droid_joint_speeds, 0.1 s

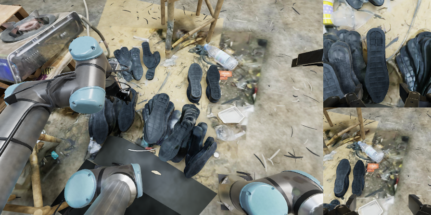R joints -73 -52 -111 -76 81 -165, 373 -373 438, 53 0 -85, 0 -100 0, 88. L joints -79 -70 -126 -74 90 -162, 351 238 187, -1 0 -100, -11 -99 0, 67. Camera 77 11 762, 40 6 -91, 7 -100 -3

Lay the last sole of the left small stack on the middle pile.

[0.00, 0.00, 0.00, 0.00, 0.00, 0.00, 0.00, 0.00, 0.00, 0.00, 0.00, 0.00, 0.00, 0.23]
